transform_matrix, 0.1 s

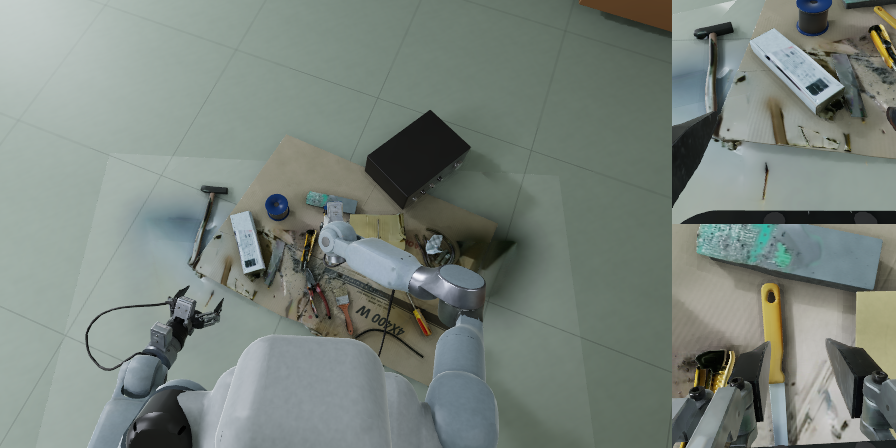R 568 -5 74, 46 5 -89, 10 -100 0, 38. L 300 334 212, 79 -22 -58, -28 -96 -2, 101. Camera 55 -20 1461, 35 1 -94, 5 -100 1
right matrix: 0.884 0.097 0.457 0.568 0.085 -0.995 0.046 -0.005 0.460 -0.002 -0.888 0.074; gripper: 0.038
left matrix: 0.552 -0.279 0.786 0.300 -0.177 -0.960 -0.216 0.334 0.815 -0.019 -0.580 0.212; gripper: 0.101

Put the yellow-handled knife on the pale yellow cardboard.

right matrix: 0.871 0.104 0.480 0.572 0.091 -0.995 0.050 0.008 0.482 0.000 -0.876 0.069
